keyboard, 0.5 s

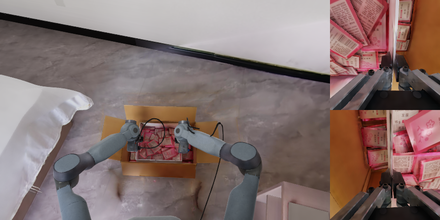R 77 1335 498, 1 98 19, -100 0 3, 3. L -200 1335 509, 1 98 20, -100 0 3, 5. Camera 1525, -2 88 48, 100 2 0

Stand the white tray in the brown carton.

R> f47 s1 x3 L> f46 s1 x5
